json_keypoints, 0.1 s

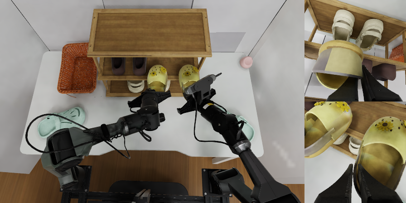R 313 -149 258, 64 44 -63, 55 -84 -3, 7. L 321 2 253, 73 7 -68, -24 96 -15, 5. Camera -25 -31 1021, 37 2 -93, 4 -100 -1
{"right": {"points": [236.3, -202.1, 333.9, 305.1, -137.8, 258.3, 320.1, -160.7, 257.3]}, "left": {"points": [233.1, -7.4, 333.9, 317.9, 13.7, 250.6, 324.0, -10.6, 254.6]}}

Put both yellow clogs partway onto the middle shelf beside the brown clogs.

{"right": {"points": [274.9, -200.4, 327.1, 344.5, -139.5, 249.9, 355.4, -156.3, 249.1]}, "left": {"points": [274.4, -7.8, 326.5, 360.3, 8.0, 243.7, 364.6, -11.2, 246.8]}}
